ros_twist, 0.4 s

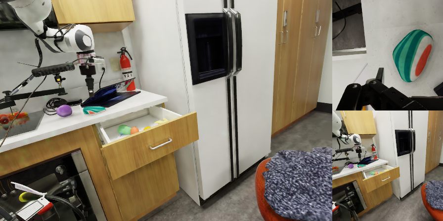R 475 477 244, -14 5 -99, 30 95 1, 87. Camera 186 -446 389, 62 72 -32, 71 -69 -15

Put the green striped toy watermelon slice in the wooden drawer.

twist: {linear: {x: -0.012, y: 0.020, z: -0.020}, angular: {x: -0.01, y: 0.01, z: 0.00}}
gripper: {position: 0.087}
